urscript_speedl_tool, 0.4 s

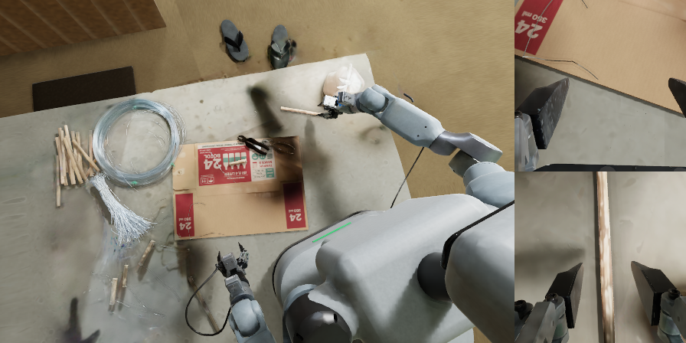R 274 1192 472, -48 85 21, 17 -14 98, 42. L -108 1093 -117, -26 77 58, 91 -1 41, 78. Camera 1262, 0 99 16, 100 0 0

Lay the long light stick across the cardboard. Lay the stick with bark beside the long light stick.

speedl(in_tool([-0.003, 0.001, 0.018, 0.01, 0.01, 0.00]), a=5) # right
rq_move(153) # right
speedl(in_tool([-0.193, -0.194, -0.072, 0.05, -0.33, -0.09]), a=5) # left
rq_move(104) # left
